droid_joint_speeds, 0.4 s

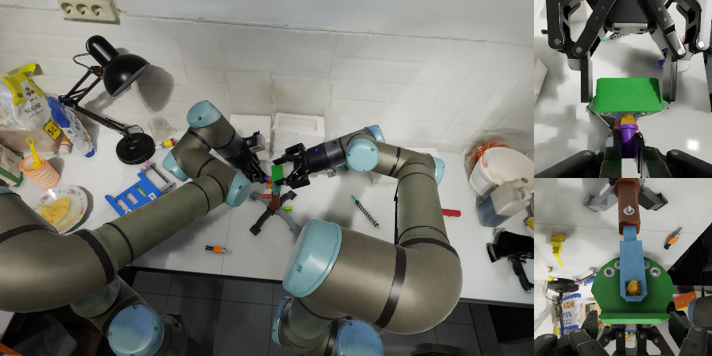R joints 72 -88 110 -79 -37 -129, 458 -48 259, -9 86 -50, -100 -10 1, 74. L joints 56 -90 115 -133 -113 -133, 453 -4 234, 2 -49 -87, -100 -9 3, 15. Camera -96 -38 1053, 56 2 -83, 6 -100 2

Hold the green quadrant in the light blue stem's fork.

[-0.12, -0.02, -0.18, 0.33, -0.07, -0.16, 0.16, 0.00, 0.00, 0.00, 0.00, 0.00, 0.00, 1.00]
